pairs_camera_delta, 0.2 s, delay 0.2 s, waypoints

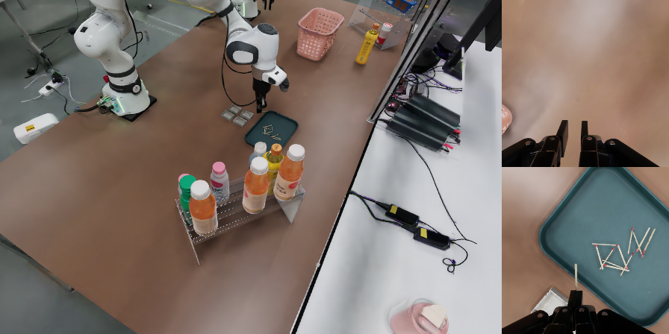R 35 -247 1184, -6 58 81, 18 80 -57, 1. L 79 -761 1298, -6 65 76, -99 6 -14, 18. Camera 884, 6 -59 -81

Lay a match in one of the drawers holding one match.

R: position x=-2 y=-2 z=+2 rotation rx=+0.0 ry=+0.3 rz=+0.9 grip=-1 | L: position x=+0 y=+0 z=+1 rotation rx=+0.0 ry=-0.1 rz=-0.1 grip=-1
